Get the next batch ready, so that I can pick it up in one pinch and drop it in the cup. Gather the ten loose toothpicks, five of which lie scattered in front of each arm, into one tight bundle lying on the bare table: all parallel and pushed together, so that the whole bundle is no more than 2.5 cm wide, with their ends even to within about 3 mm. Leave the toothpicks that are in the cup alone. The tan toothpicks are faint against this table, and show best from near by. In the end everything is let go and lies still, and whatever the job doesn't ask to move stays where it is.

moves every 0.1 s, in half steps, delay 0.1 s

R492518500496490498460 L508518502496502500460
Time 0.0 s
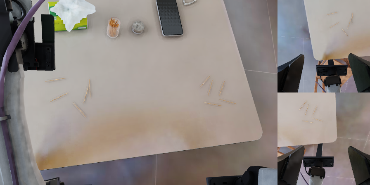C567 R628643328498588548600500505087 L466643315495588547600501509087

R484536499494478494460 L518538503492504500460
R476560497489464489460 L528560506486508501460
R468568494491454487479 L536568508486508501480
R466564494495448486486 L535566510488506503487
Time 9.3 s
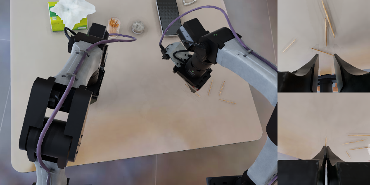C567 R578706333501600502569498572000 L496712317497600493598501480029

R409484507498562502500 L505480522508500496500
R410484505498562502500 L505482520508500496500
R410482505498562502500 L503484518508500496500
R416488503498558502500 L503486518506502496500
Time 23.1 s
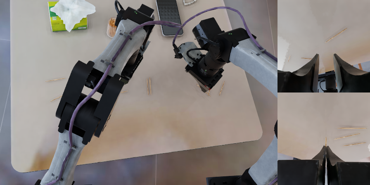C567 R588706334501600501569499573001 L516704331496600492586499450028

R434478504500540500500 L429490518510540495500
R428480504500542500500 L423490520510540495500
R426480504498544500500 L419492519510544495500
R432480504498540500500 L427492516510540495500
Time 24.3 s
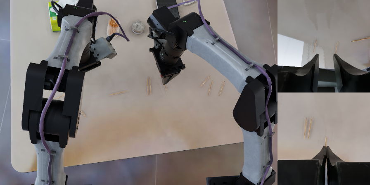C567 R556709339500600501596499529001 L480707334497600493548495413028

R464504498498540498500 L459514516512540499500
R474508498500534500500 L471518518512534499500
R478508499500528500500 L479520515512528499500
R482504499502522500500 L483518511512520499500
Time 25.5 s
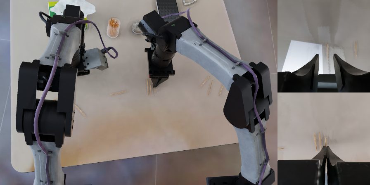C567 R552715339502600500600498508001 L475714337498600497526498403028

R492502500 L490518499
R492500498 L492516500
R492500498 L490514499
R492500498 L490514499
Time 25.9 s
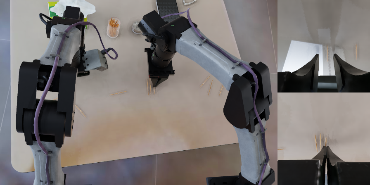C567 R552715340501600500600499508001 L475715337498600498526499403028

R492500498 L490514497
R494500498 L492510500
R494498500 L496506502
R498498502 L498504502
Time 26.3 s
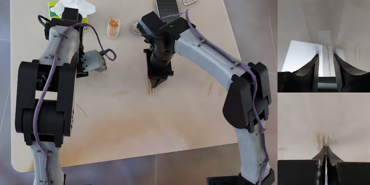C567 R551715339502600500600498507001 L474716337498600498526499403028

R500496504 L498504502
R500496504 L498504502
R500496504 L498504502
R500496504 L500504500
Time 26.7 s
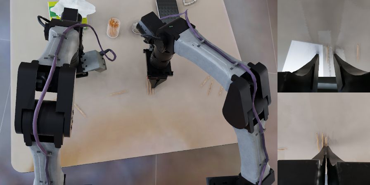C567 R551715339502600500600498507001 L474716337498600499526500403028

R500496504 L500504498
R500496504 L500504498
R500496502 L500504498
L502504498
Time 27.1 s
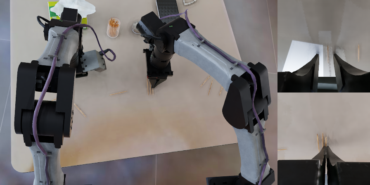C567 R551715339501600500600499507001 L474716337498600499526500403028

L500504498
L500504498
R500498500500500502528 L500504498498498500472
R500498500500500502528 L502504498498498500472
R500498500500500500521 L502500498498500500487
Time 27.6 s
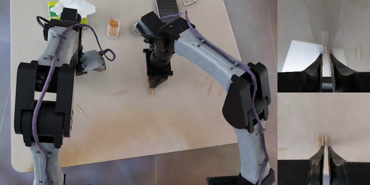C567 R551715339501600500600499507027 L474716337498600499526500404001

L504500498
L504500498
L504500498
L504500498
R500476500 L504476498
R500454500 L504452498
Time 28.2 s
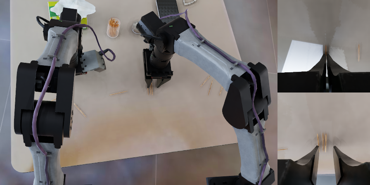C567 R550715339501600500600499507027 L474716337498600499526500404001

R504444500500504500500 L508432498498490500500
R512446493498508498500 L512414499500480500500
R535454488494512498500 L532412500500464500500
R551452489496518498500 L551420491498452500500
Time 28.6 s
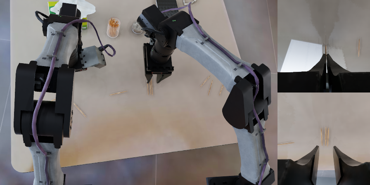C567 R550709340501600501600499506027 L474711339498600500532501405001

R570456494498520500500 L577436486496448500500
R588458497500522500500 L599452484496448500500
R574464498502518502500 L589466481494458500500
R570472502504516502500 L589476481492454500500
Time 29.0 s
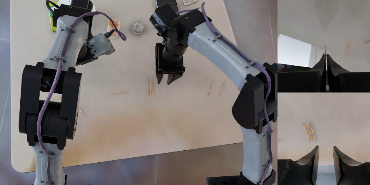C567 R561706339503600497600497496027 L484705339498600502551503414001

R568478504506514504500 L589482483492450500500
R560480504508510504500 L579486485492456500500
R566478508508512504500 L589486483492456500500
R569476512510512505500 L593484483492454500500
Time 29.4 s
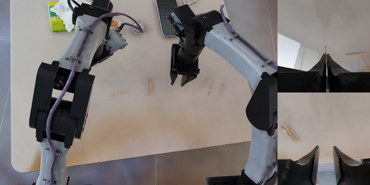C567 R571706339503600496599496488027 L495705339498600501566502425001

R560478507510508505500 L583482487492458500500
R568480508510508505500 L589484485492456502500
R572480506510508505500 L593484481492452502500
R562480506508506504500 L581484483492458502500
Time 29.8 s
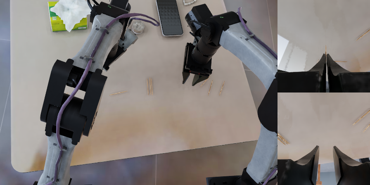C567 R581706340503600497598497481027 L507705340499600501579502439001

R568482506508508502500 L587484479492456502499
R570482506508508502500 L591484479492454502500
R562484500508506502500 L581484481492458502499
R568482502508508502500 L587486479492458502500
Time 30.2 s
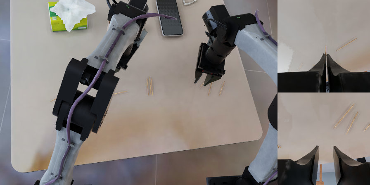C567 R592706341502600496596497474027 L519705341499600502589501454001

R572482502508508502500 L591486477490454501500
R562482502508506502500 L579486479490458501500
R568494502508508502500 L586494475490458503500
R570504500508508500500 L588500469490454503500
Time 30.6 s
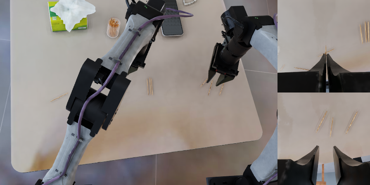C567 R602706342502600497595497467027 L530705341500600501595501470001

R562506500508506500500 L580502473490460503500
R556510501508508500500 L572510470490456503500
R546512505510508501500 L562514472492452504499
R534510502510506501500 L546510475492458504500
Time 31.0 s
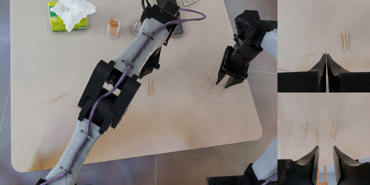C567 R611709342502600496592497461027 L541708341500600500599500489001

R526514502508506500500 L539514478494464502500
R518516503508504500500 L533516482496472502499
R512514501508502500500 L531514484496478502500
R510516503506502500500 L527518484496486502500
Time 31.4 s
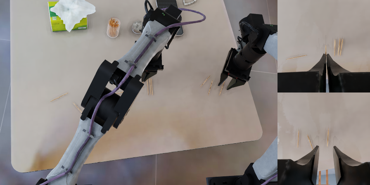C567 R613712343501600498591498459027 L543710340499600499600501503001

R508516504 L525518483496492502500
R508516506 L523518481496494502500
R508520500 L521518481
R508524494 L521516481
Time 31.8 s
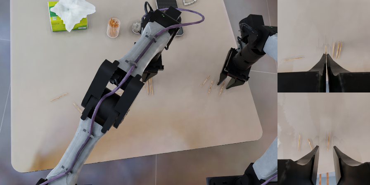C567 R613713344501600500591499459027 L543712340499600499600501506001

R509528488 L521512483
R509528486 L521510483
R509524488 L521508481
R509520490 L521508481
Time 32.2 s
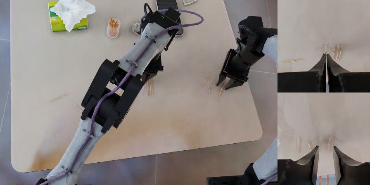C567 R613715344501600501591499459027 L543713340499600499600501507001

R509518490 L521504481
R509516488 L521504481
R509516488 L517504483
R509516488 L511502489
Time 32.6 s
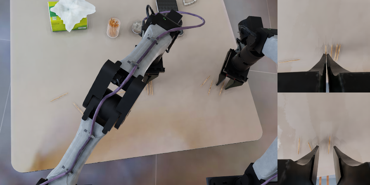C567 R613715344501600501591499458027 L546714339499600498600501507001

R507514490 L502498494
R504508494 L498494498
R502504498 L498492500
R500504498 L498492500
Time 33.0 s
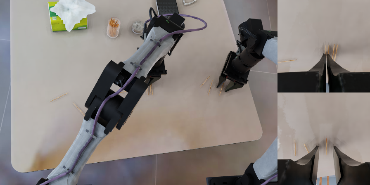C567 R614717343501600500591499458027 L546715338499600497600502508001

L498494500
R500504498 L496496500
R500504498
R500504498
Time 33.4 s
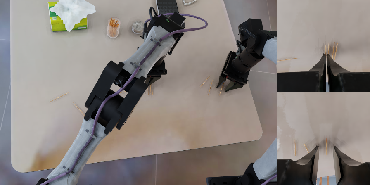C567 R614717343501600500591499458028 L546714338498600497600502508001

R500504498
R500504498
hold
R500504498
R500504498500498500473 L500500500500502500528
R500504498500498500473 L502500500500502500528
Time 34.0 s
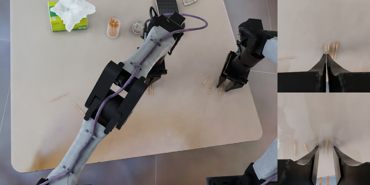C567 R615717343502600500591499458015 L546714338499600497600502508008

R500504498500498500486 L500500500500502500520
R496504500
R496504500
R496504500
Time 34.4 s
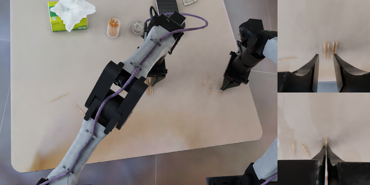C567 R615717343502600500591498458001 L547714338499600497600501508028

R498480498 L500480498
R498456498 L498458500
R492436500500496502499 L496446500500510500500
R488418501500490502499 L488446495500520500500
R468412502502484502499 L463458482496534502500
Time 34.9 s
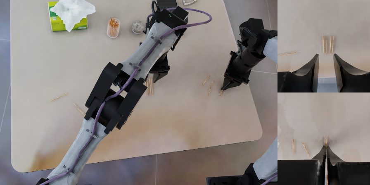C567 R615714343502600499591498458001 L547707339500600499600500504028

R448418497502478502500 L441462477496544504500
R424432490502476502500 L419466473498544502500
R413444487502478502499 L403462476502542498500
R412450491502482502499 L403458488508538492500
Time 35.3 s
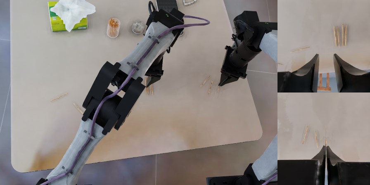C567 R606710343502600498595498469001 L536707332494599490599504484028

R414454495504486502499 L412464503517538489500
R412458497504488502499 L418474505517540489500
R412466495500490502499 L420480503517540491500
R412472493498490500499 L418482503517542491500
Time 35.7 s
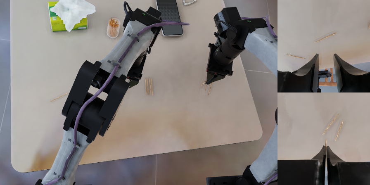C567 R592706343501600502598499480001 L521705329495599490595502468028

R412478493496492500499 L414482501517542491500
R414480489496492500499 L414480501516540493500
R417478487496492500499 L414480501516540493500
R417476487496492500499 L414484501516540493500
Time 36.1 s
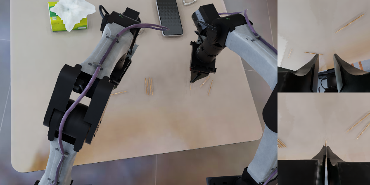C567 R579707343501600502599499488001 L507704326496599491588499452028

R416476489496490500499 L412486499514542495500
R417484487496490500499 L412494497514542495500
R417490485496490498499 L414502497514542495500
R419494483494490498499 L412510495514540495500
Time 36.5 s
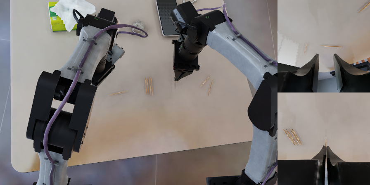C567 R565707343501600502600500496001 L493705323497600491578497438028

R443490485496496498499 L440504504516532497500
R453496485496494498499 L448508507516536497500
R461500486496492498499 L455510509516540497500
R461502490496490500499 L458512506516536497500
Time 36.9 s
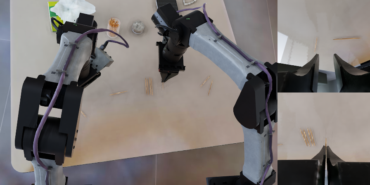C567 R557710342501600502600499501001 L484708321497600491567495426028

R469510488496490500499 L463516510516530499500
R477510489498490500499 L477516515516528499500
R482502495500492500499 L487512515516522499500
R484502497500494502499 L489510517514514499500
